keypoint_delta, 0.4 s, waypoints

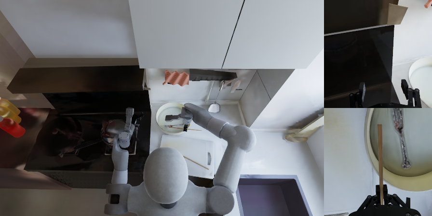R 139 1175 622, -1 100 10, 12 -10 99, 5. L -201 1061 691, 16 28 95, 99 1 -17, 71. Camera 1307, -2 82 56, 100 2 0

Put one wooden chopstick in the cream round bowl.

R444505585501497528491494517
